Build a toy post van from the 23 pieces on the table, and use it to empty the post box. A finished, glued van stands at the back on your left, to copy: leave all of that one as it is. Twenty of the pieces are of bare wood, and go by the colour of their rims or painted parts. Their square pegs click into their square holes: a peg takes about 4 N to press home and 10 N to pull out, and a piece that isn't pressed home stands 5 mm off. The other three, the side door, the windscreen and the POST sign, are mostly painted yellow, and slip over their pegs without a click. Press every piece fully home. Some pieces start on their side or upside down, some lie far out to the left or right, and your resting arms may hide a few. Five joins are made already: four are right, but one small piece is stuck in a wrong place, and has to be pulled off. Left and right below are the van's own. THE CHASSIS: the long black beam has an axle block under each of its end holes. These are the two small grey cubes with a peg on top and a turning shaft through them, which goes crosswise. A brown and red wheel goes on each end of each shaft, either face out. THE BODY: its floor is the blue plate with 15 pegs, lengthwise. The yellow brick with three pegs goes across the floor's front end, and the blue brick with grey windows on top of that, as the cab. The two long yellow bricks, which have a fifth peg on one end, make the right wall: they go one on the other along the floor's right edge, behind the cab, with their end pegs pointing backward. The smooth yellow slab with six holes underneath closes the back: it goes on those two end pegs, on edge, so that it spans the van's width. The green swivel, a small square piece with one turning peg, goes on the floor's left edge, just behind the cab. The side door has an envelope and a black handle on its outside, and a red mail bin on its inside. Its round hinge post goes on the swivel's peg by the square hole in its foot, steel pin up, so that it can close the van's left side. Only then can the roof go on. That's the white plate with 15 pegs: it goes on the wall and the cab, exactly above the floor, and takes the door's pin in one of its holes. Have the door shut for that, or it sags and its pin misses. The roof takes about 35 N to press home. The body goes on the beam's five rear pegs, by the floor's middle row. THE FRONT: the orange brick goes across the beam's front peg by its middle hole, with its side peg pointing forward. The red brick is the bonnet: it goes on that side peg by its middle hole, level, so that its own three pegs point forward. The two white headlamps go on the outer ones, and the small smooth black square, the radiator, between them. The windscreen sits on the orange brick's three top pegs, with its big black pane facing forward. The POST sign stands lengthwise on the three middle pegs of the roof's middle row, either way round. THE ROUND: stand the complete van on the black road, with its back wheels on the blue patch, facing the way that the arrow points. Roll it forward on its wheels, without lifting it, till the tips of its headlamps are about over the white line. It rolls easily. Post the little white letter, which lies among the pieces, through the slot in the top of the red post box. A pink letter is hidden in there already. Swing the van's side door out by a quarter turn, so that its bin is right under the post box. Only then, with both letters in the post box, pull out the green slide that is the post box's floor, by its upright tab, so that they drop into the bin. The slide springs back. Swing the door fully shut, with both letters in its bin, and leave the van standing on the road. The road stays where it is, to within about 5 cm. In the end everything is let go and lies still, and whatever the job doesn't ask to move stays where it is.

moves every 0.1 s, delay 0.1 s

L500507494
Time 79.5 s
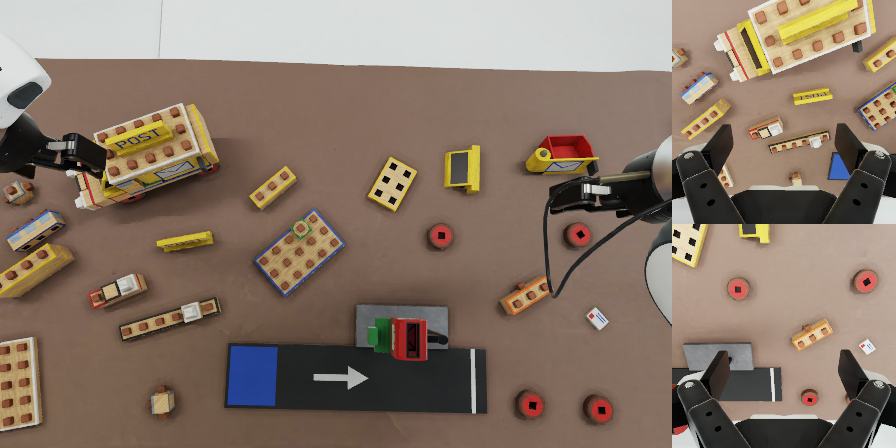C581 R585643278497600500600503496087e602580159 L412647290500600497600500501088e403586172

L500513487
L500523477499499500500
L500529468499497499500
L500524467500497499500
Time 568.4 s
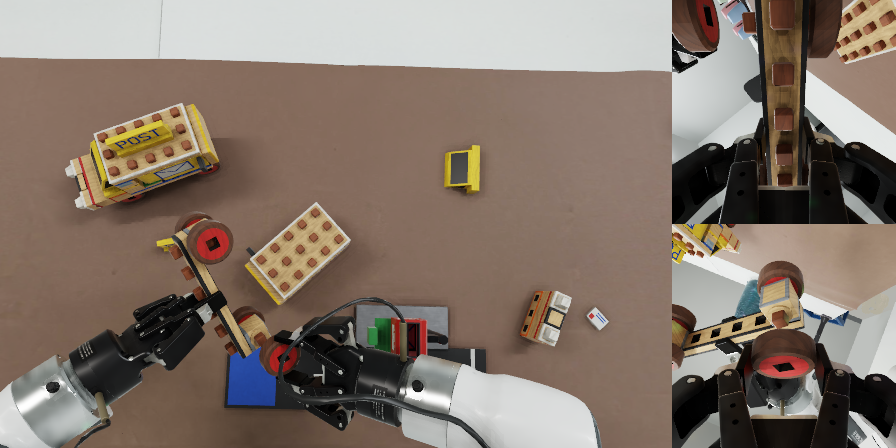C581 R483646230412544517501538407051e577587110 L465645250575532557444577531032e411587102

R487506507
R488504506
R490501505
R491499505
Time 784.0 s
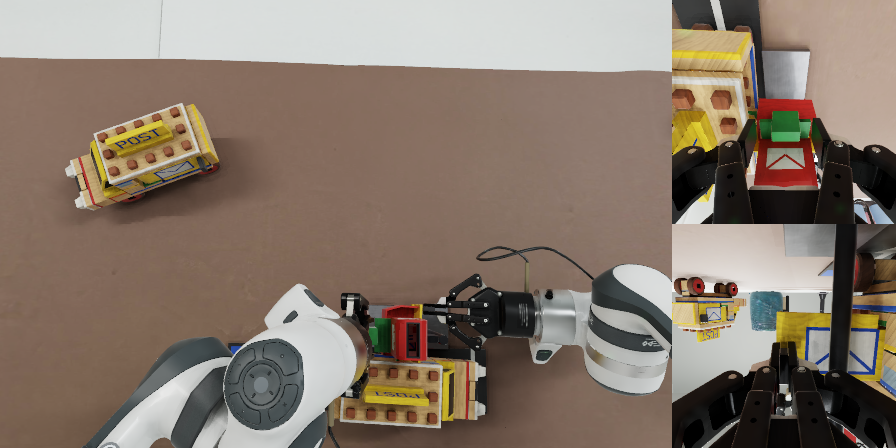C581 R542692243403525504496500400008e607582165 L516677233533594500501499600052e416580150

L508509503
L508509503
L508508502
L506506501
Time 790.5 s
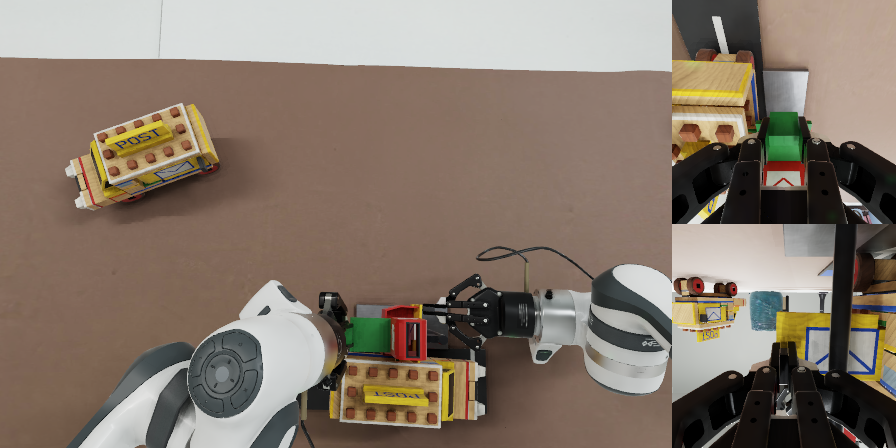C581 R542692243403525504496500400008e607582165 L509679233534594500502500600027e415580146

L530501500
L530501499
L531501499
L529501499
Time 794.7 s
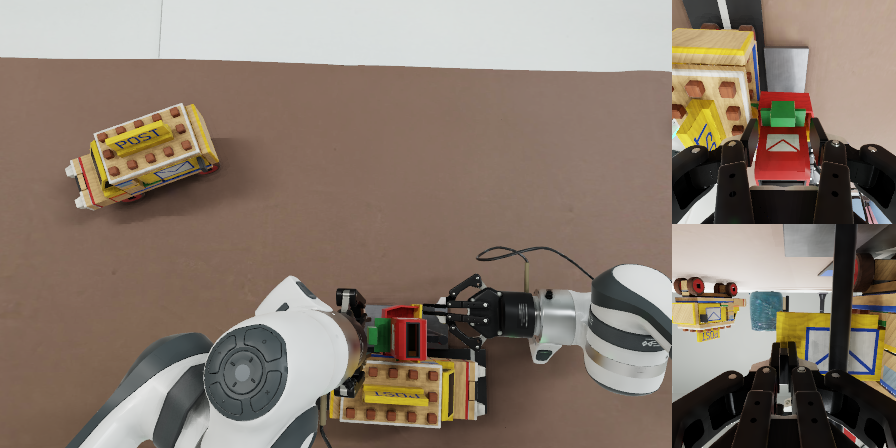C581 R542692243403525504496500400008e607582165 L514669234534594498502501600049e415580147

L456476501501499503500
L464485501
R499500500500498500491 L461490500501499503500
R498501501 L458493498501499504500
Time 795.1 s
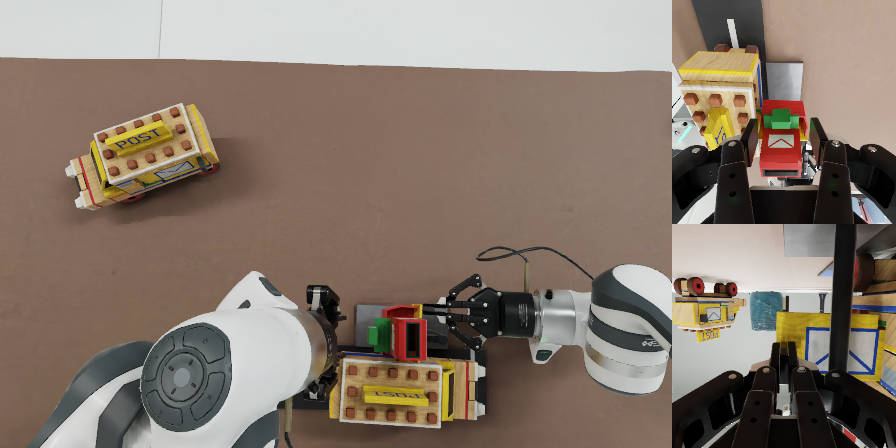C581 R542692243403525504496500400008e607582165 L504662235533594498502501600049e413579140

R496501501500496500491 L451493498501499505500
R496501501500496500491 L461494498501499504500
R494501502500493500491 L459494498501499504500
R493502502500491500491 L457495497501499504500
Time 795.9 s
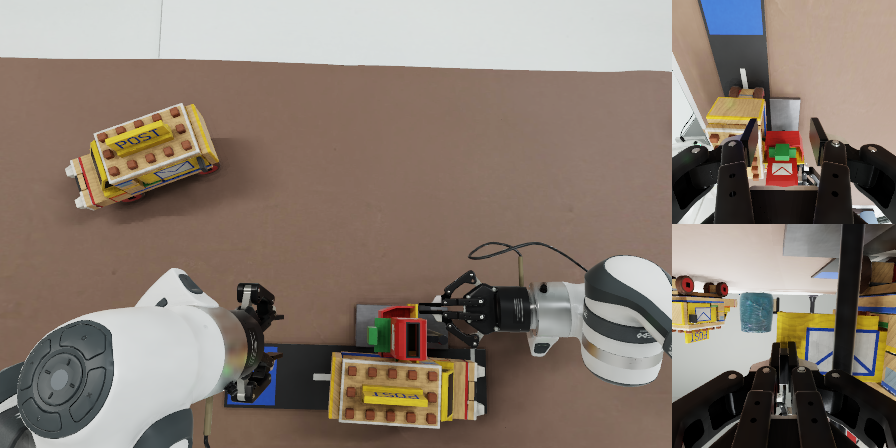C581 R540692243404526498502502400008e608582167 L482658235528596498502502600049e410579129

R490502502498487501491 L448496499502499508500
R492502502498489501491 L455497500502499507500
R491502501498489501491 L453497499502499508500
R491502501498488501491 L451497499502500509500
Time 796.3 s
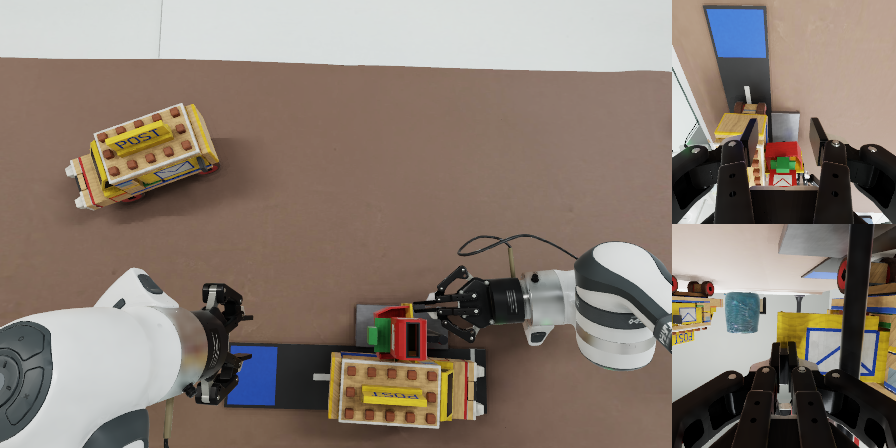C581 R538692244404526491510503401009e609584171 L471657235525597498501502600049e410579125

R491502501497486501491 L445497499502500510500
R493502501497488501491 L455497500502500508500
R493502500497488501491 L454497500502499508500
R494502500497488501491 L451497499502499509500
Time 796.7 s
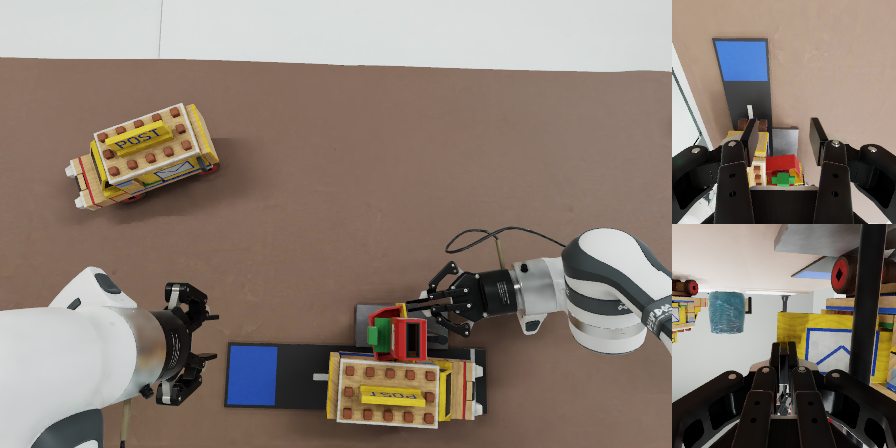C581 R535692244405526483519503402009e610586175 L459656235521598498502502600049e409580122

R493502500497487500491 L445497499502500510500
R495502500497489500491 L455497499502500509500
R494502499497489500491 L454496499501499509500
R494502499497488500491 L451496498501499509500
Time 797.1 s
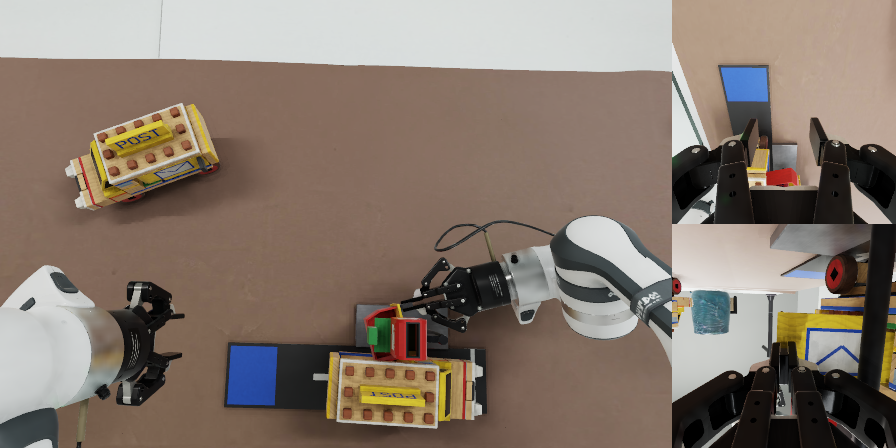C581 R533692244407526475527503404009e611588179 L448655235516599499502501600049e409580120

R493502499497487500491 L445496499501499510500
R495502499497489500491 L455497499502500508500
R495502498497488501491 L454497498502500508500
R495502498497488501491 L451496498501500508500
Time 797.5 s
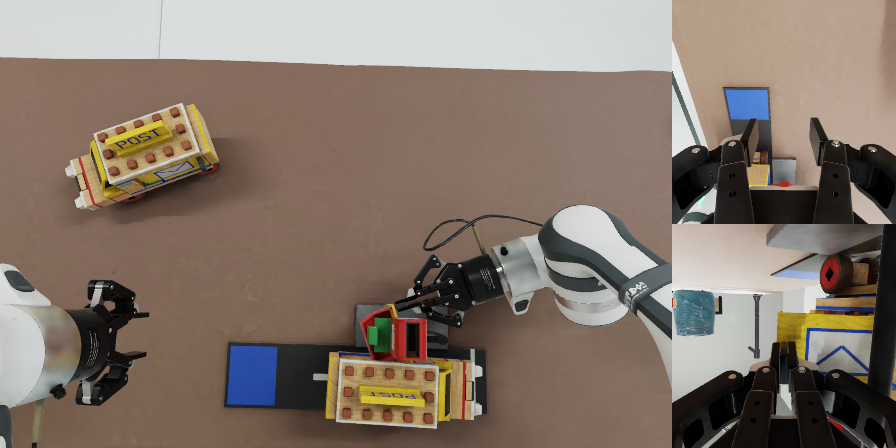C581 R530692244409527467534503406008e611590182 L436654236512599499502501600049e409581118

R494502498497486500491 L445495497501499509500
R495502498497488500491 L455496498501499508500
R495502497497488500491 L454496498501499508500
R495502497497488500491 L452496497501499508500
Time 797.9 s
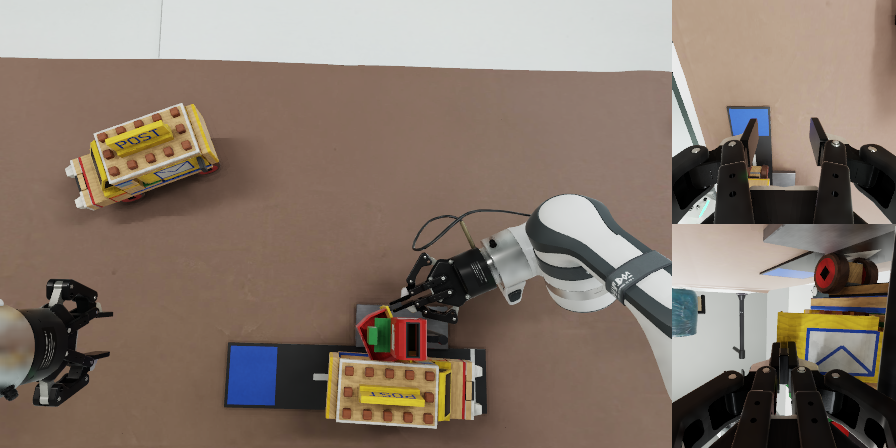C581 R528692243412526460543503410008e611593186 L424652236508600499502501600049e409581117

R495502497497487500491 L445495497501500508500
R496502497497489500491 L455496497501499507500
R496502497497489500491 L457496497501499507500
R497502496497489500491 L460496496500499507500
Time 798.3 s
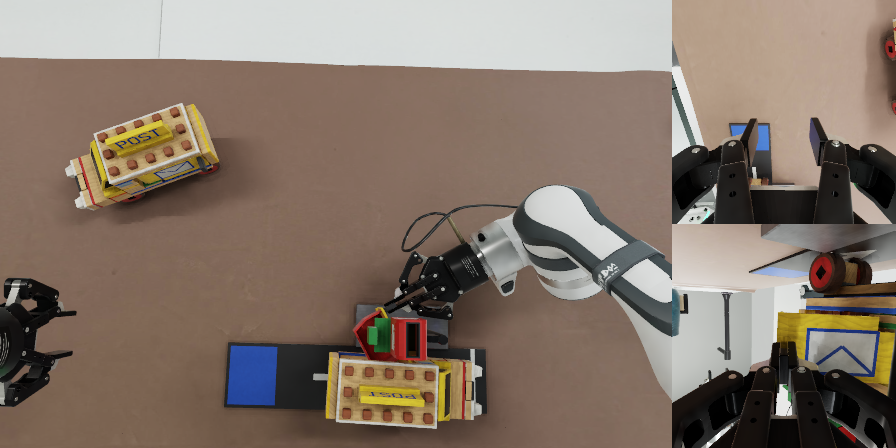C581 R526692243416526453550503413008e611595189 L413651236506600500502500600049e408581116

R497502496497489499491 L461496496500500506500
R498502496497489499491 L464496497500500506500
R499502497497490499491 L469496497500500506500
R497502495496488499491 L477497497500499506500
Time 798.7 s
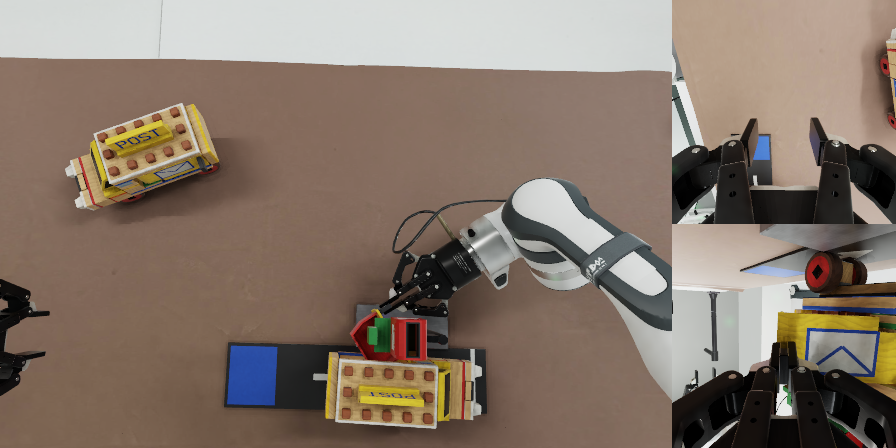C581 R524692242419527447556503417008e610597192 L405651236505600500502500600049e408581116

R496502495496486500491 L483497497500499505500
R496502495496486500491 L487497497500499505500
R496502494496486500491 L488497497500500505500
R496502494496486499491 L488497497500500505500
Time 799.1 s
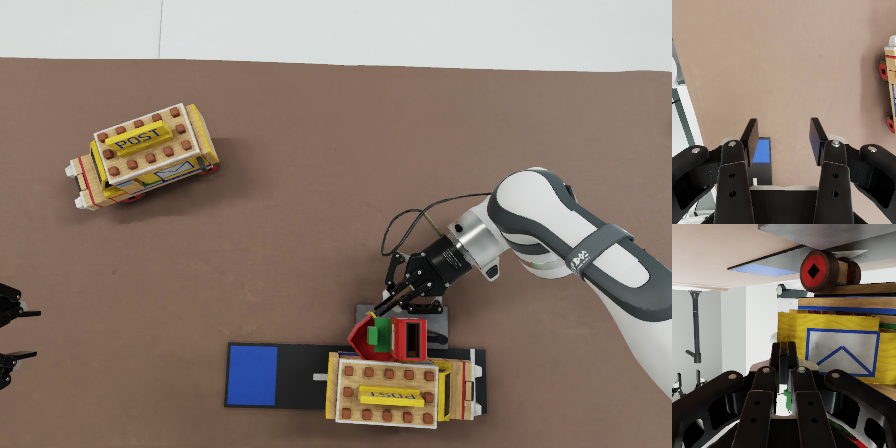C581 R521692241425526439564503423008e609601195 L403651236504600500502500600049e408581116

R498502494497488499491 L488497497500500505500
R499502495497488498491 L490497497500499504500
R500502495497489498491 L493498498500499503500
R502503496496491498491 L497499499
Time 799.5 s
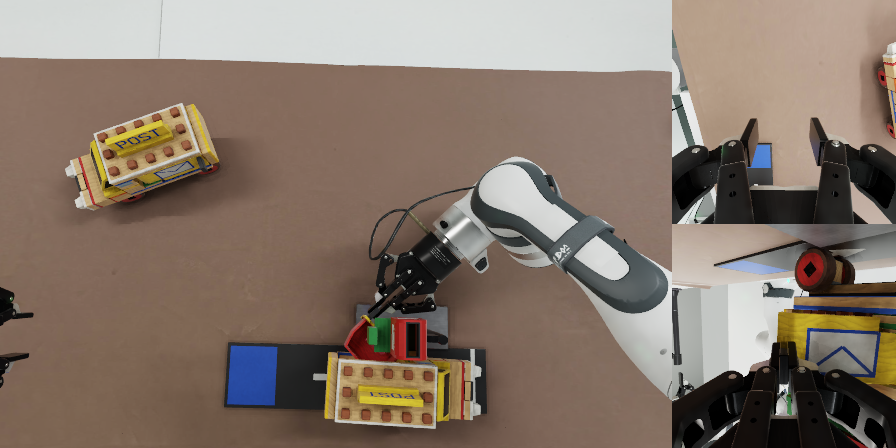C581 R519692240431527433571503429008e607604198 L400650236501600500502500600049e408581116

R504502497496493499491
R506502498496495499491
R508502498497495498491
R509502498497496498491
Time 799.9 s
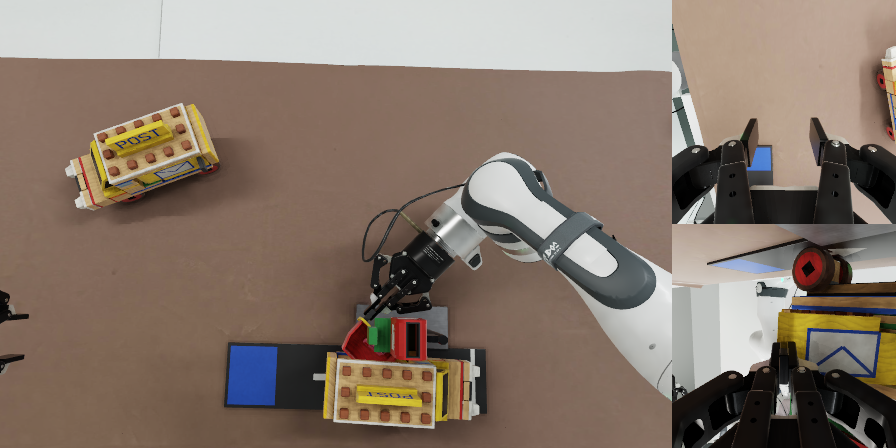C581 R518692240433526431572503431008e607605200 L399650235500600500502500600049e408581115

R509502498497496498491
R509502499497496498491
R509502499497496498491
R508502499497497498491
R506502500497498498491
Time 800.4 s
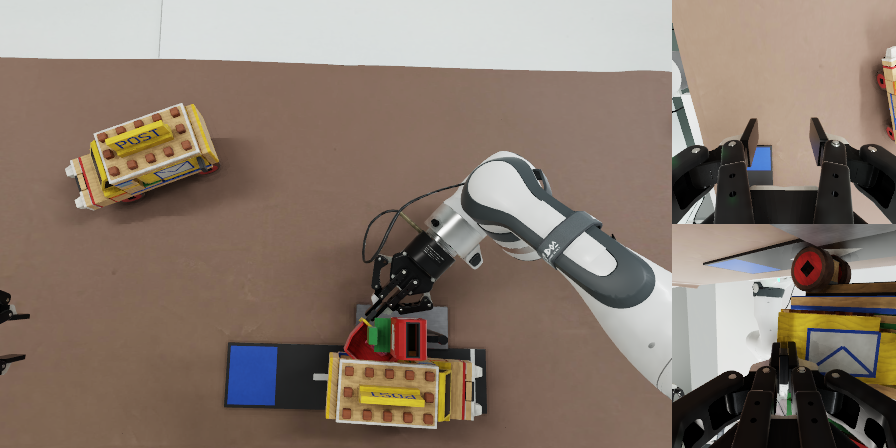C581 R518692239434526429574503432008e607605200 L400650235500600500501500600049e409581115

R506502500497498498491
R506502500497498499491
R506502500497498499491
R504502499498497499491
R501502498499495499491
R498502496499492499491
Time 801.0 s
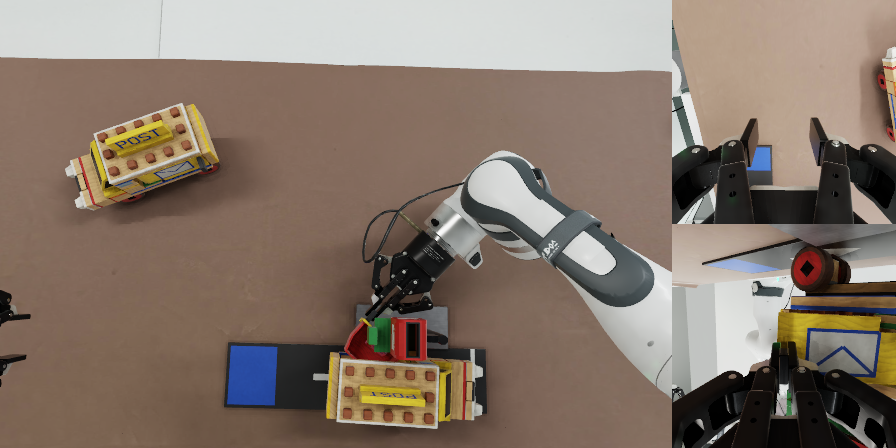C581 R518692239434526429574503433008e607606201 L400650235500600500501500600049e409581115

R495502494499489499491
R492503493499486500491
R491502491499485500491
R492502491499484500491
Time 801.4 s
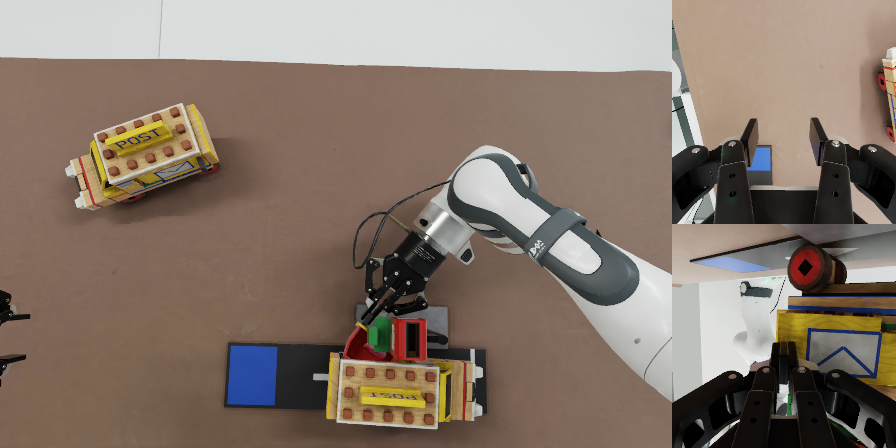C581 R515692237442527423581504441009e604609203 L400650235500600500501500600049e409581115

R493502491499484500491
R494502492498483499491
R495502492498483499491
R496502492498483499491
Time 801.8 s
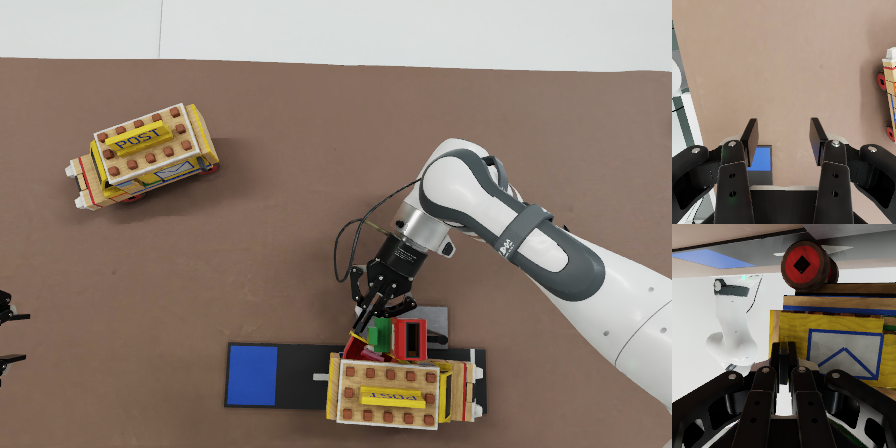C581 R512692233455527415589504455009e600614206 L400650235500600500501500600049e409581115

R496502493498484499491
R497502493498484499491
R498502493499484499491
R498502493499484498491
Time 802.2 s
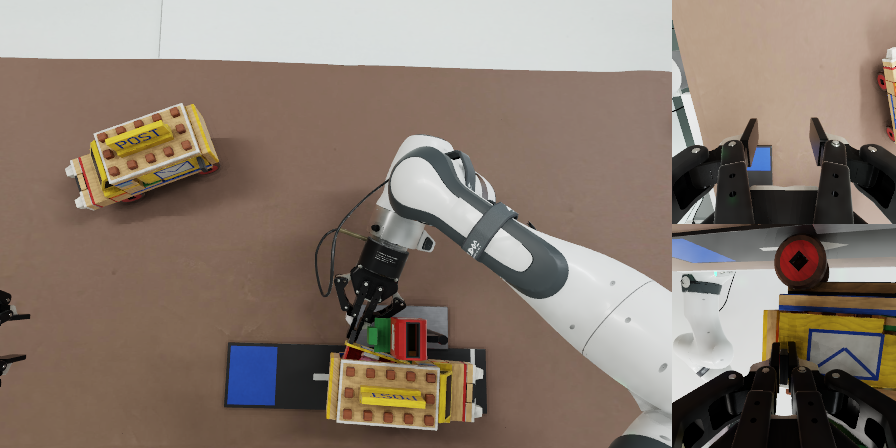C581 R510692230467527409594505467009e595619209 L400650235500600500501500600049e409581115

R499502493499484498491
R501502496499489498491
R501502498499490498491
R502502499499491498491
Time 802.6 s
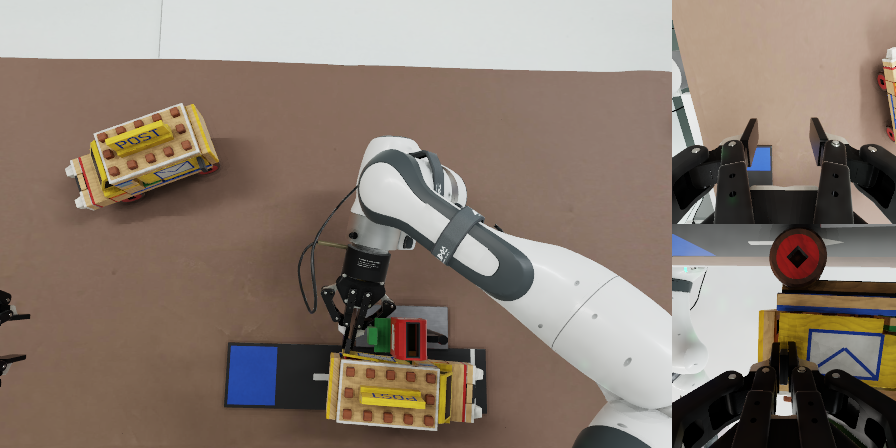C581 R509692226482527405598505482009e589624211 L400650235500600500501500600049e409581115

R502502499499491498491
R502502499499491498491
R502502499499491498491
R503502500499492498491
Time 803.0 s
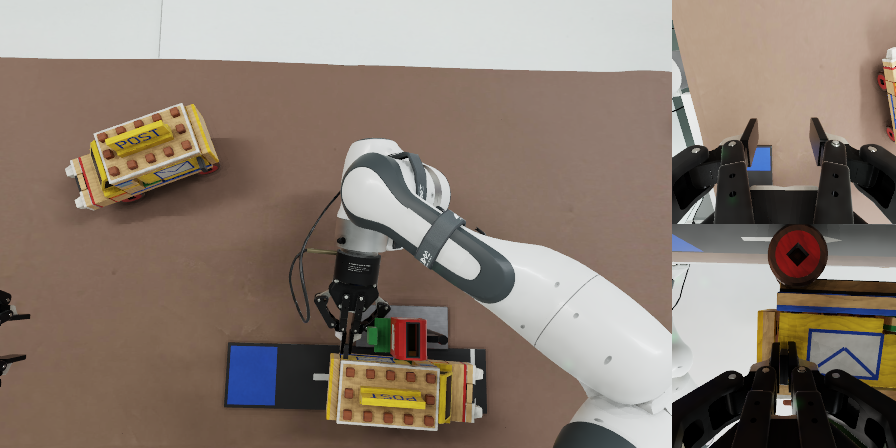C581 R508692224489526404599504490009e586627211 L400650235500600500501500600049e409581115

R503503500500493499491
R504503502500495499491
R504503504500497499491
R505503505
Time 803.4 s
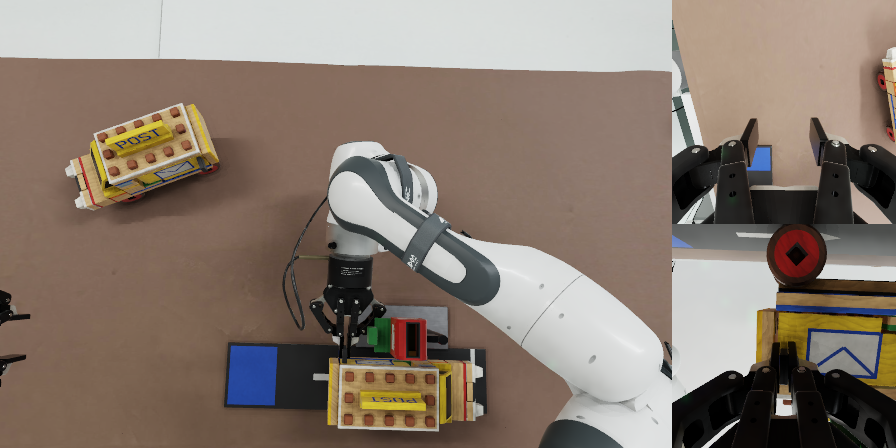C581 R507692223495526404600504496009e583629211 L400650235500600500501500600049e409581115

R505503506
R505503506
R505503506
R505503506
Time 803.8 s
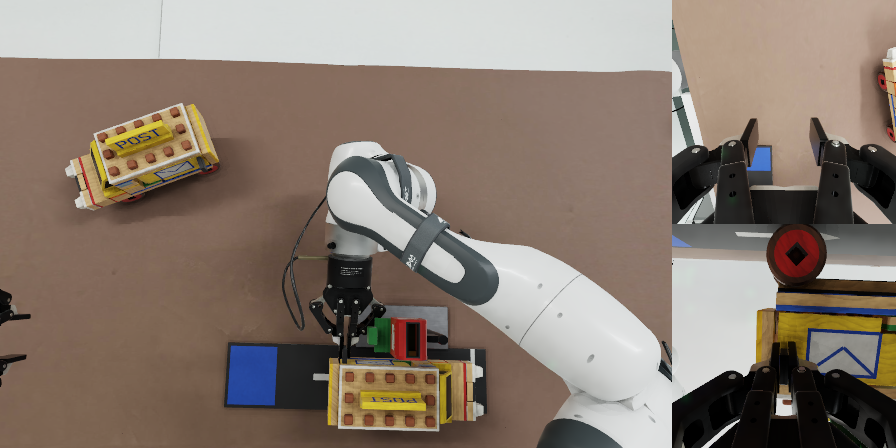C581 R508692223496525403600504497009e583630211 L400650235500600500501500600049e409581115

R504503505
R503502505
R503502505
R502502505
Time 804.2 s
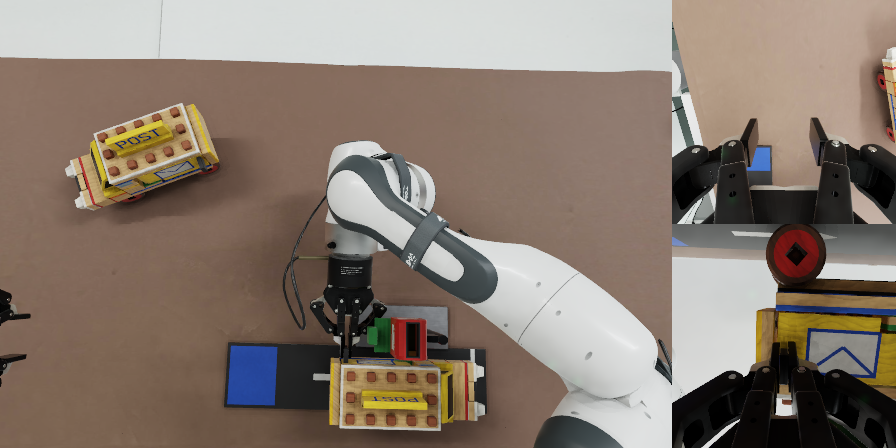C581 R508692223497525403600504497009e583631212 L400650235500600500501500600049e409581115

R502502505
R501502505
R501502505
R500502505
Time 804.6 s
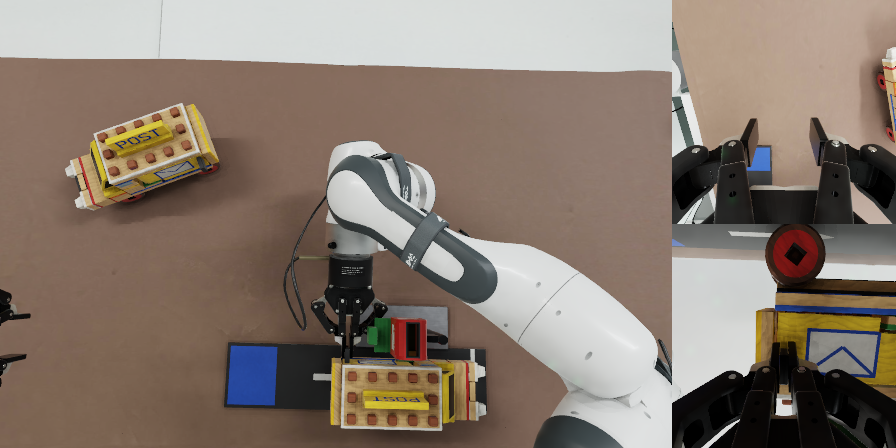C581 R509692223497525403600504498009e583631212 L400650236500600500501500600049e409581115

R500502505
R500502505
R500502505501501499514
R500502505501501499513
R499502505501501499513
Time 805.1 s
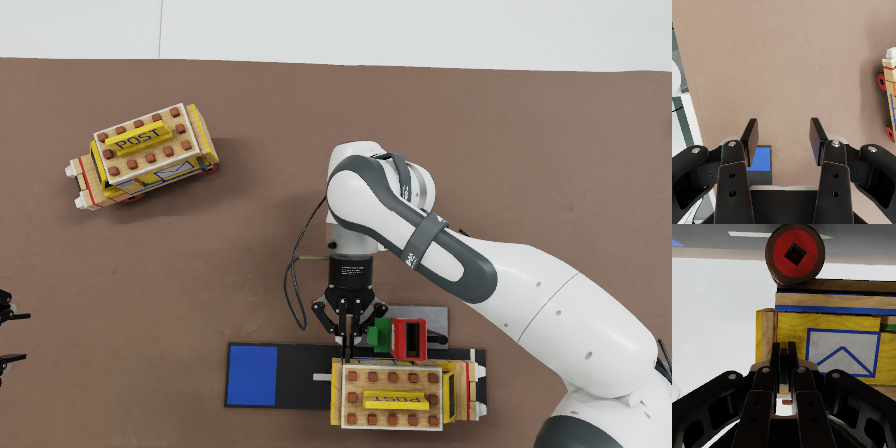C581 R509692223498525403600503498013e583631212 L400650236500600500501500600049e409581115

R498500504
R497497503
R497496502
R498495500
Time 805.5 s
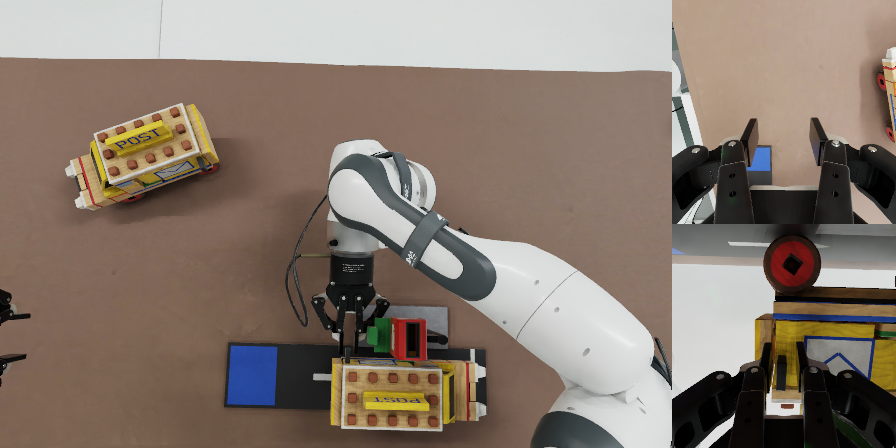C581 R509693224497526403600503498022e583633212 L400650236500600500501500600049e409581115

R498496499
R499496498
R500497498
R500497499
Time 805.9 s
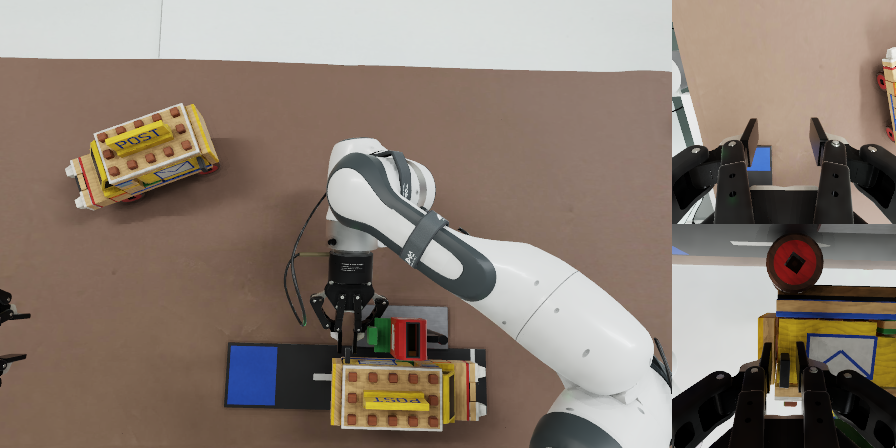C581 R509693224497526404600503498022e583633212 L400650236500600500501500600049e409581115

R500496501
R500495504
R500493507499501501500
R499493509
R499493509
R498494510
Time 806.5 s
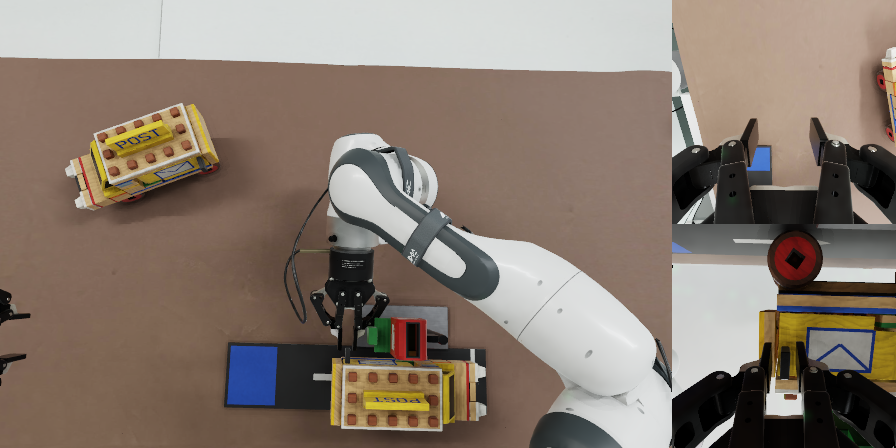C581 R509691226496527404600503497022e582633212 L400650236500600500501500600049e409581115

R498496511497500502500
R498497512497500502500
R492493509502500501500
R485489506506500501500
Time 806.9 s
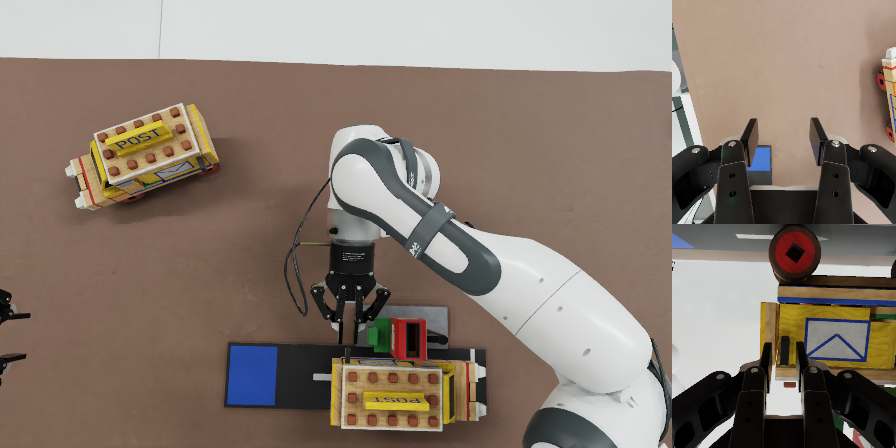C581 R509690229496527404600504497022e581635213 L400650236500600500501500600049e409581115

R481478505513500500500
R480470505519499500500
R485462507524499499517
R493458508526499498517
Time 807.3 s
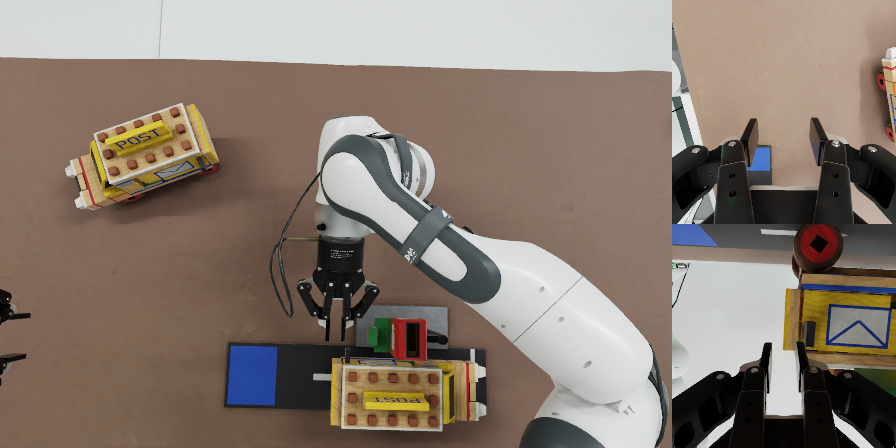C581 R501682231495539408600506497022e579630210 L400650236500600500501500600049e409581115

R499460508525499498516
R503465507523499497500
R505481503516499497500
R506496500509499498500
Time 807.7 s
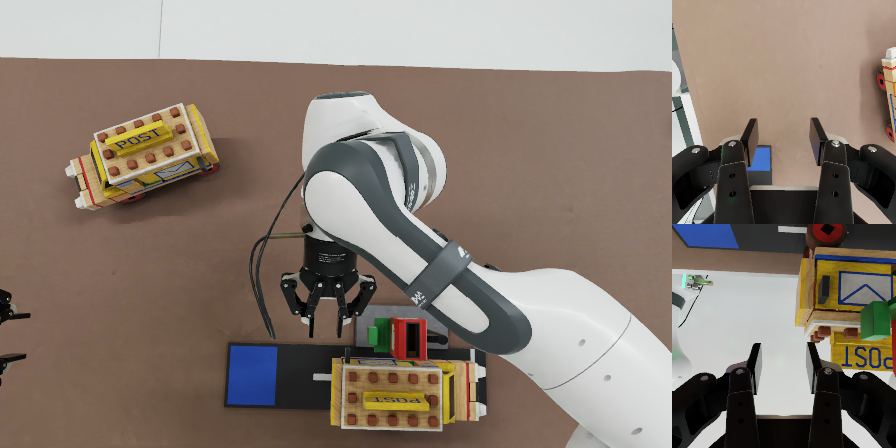C581 R499669234495557418600506498039e579619205 L400650236500600500501500600049e409581115

R506507499504500498500
R506512500
R507512501
R507509502
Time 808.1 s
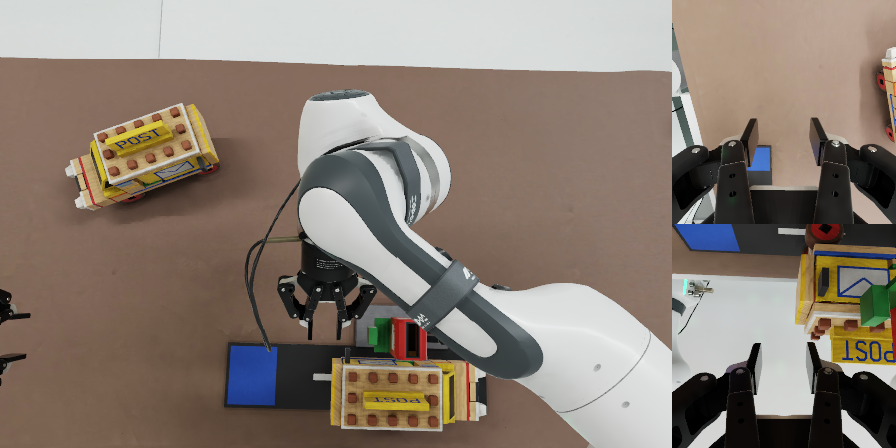C581 R499668233496561421600505498039e579615202 L400650236500600500501500600049e409581115

R506506502
R505503501
R503500500
R502498499
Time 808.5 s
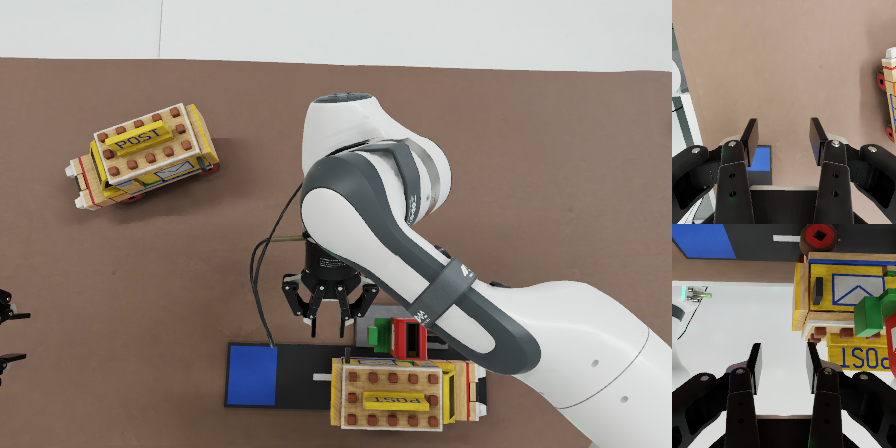C581 R500670234496561421600503497039e580615202 L400650236500600500501500600049e409581115

R501498499
hold
hold
hold
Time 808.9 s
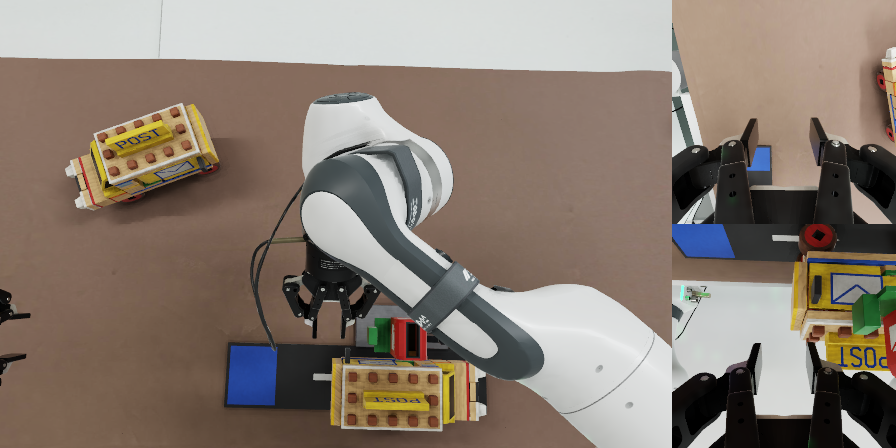C581 R501669234496562422600504498039e580614202 L400650236500600500501500600049e409581115

hold
hold
hold
hold
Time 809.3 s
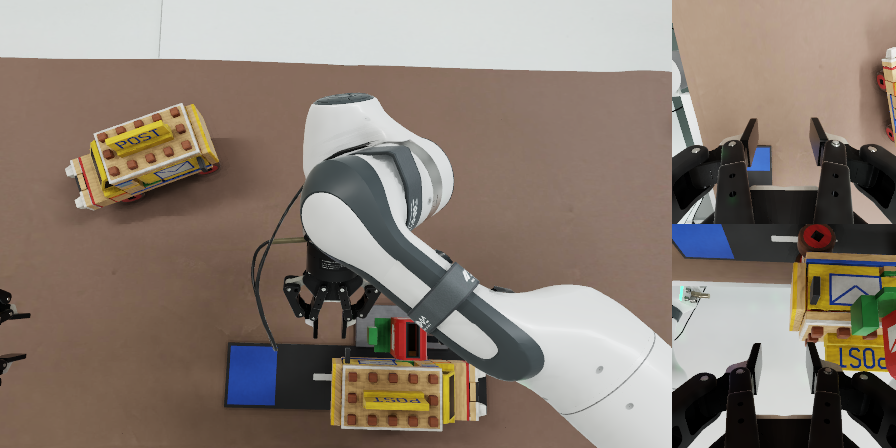C581 R501670234496562422600504499039e580614202 L400650236500600500501500600049e409581115

hold
hold
hold
hold
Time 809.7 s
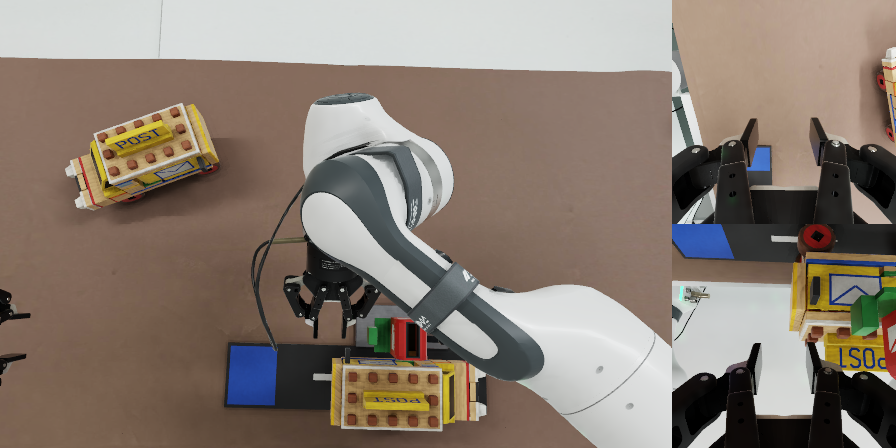C581 R501670234496562422600504499039e580614202 L400650236500600500501500600049e409581115

hold
hold
hold
hold
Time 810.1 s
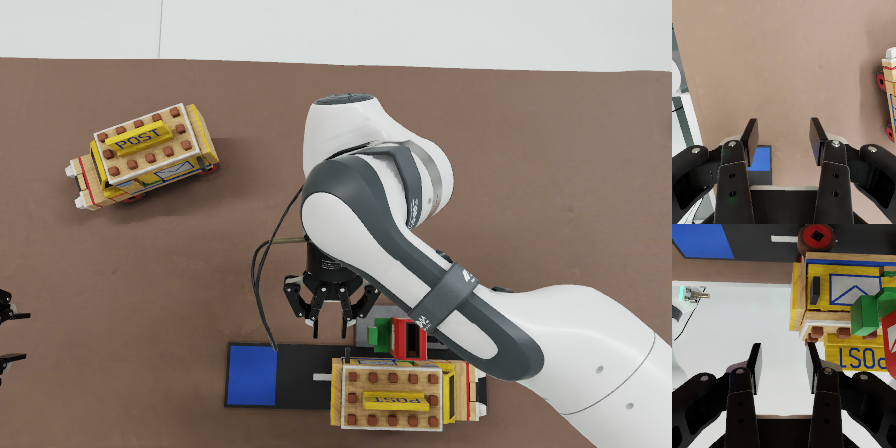C581 R501670234496562422600504499039e580614202 L400650236500600500501500600049e409581115

hold
hold
hold
